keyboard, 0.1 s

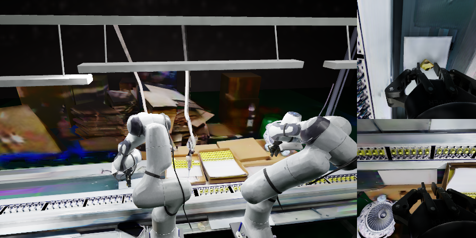R 641 760 1138, -3 97 25, -99 0 -12, 24. L -356 1012 1143, 0 100 -1, -26 1 97, 42. Camera 1124, 0 40 92, 100 0 0

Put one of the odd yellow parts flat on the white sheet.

R> x1 L> r2 z7
